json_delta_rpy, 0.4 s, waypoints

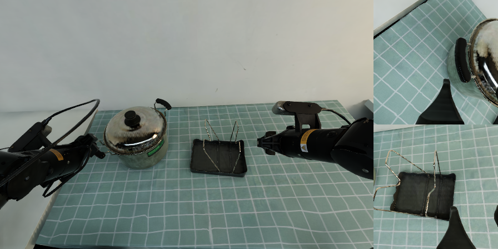R 275 -182 197, 61 13 -78, 1 -99 -15, 45. L 252 315 202, 61 12 -78, 60 -72 35, 56. Camera 16 30 573, 67 3 -75, -1 -100 -5

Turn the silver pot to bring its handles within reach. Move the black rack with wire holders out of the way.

{"right": {"position": {"x": 29.1, "y": 58.5, "z": -18.4}, "rotation": {"roll": -2.2, "pitch": 4.4, "yaw": -2.7}, "grip": 0.42}, "left": {"position": {"x": 13.0, "y": 4.9, "z": -4.1}, "rotation": {"roll": -1.3, "pitch": 3.4, "yaw": 5.2}}}
